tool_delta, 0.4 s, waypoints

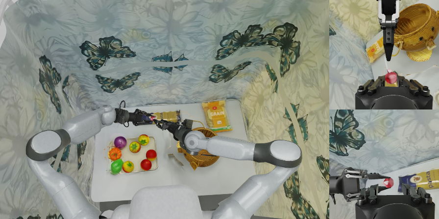R -59 1124 436, -60 58 56, 76 62 17, 54. L -96 1153 460, 76 62 19, -24 53 -81, 27. Camera 1386, -2 91 41, 100 2 0

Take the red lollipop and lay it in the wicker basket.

R497498543500499500499 L500500500500500500473
